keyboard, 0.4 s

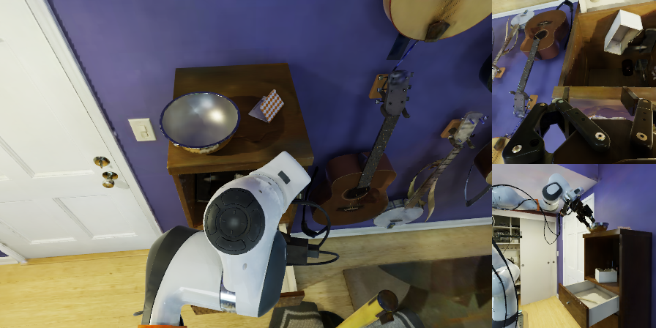R 57 564 369, 20 75 63, -98 14 14, 72. Camera 1204, 0 79 61, 100 0 0

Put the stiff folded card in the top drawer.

> d9 r33 w53 i1 q4 l2
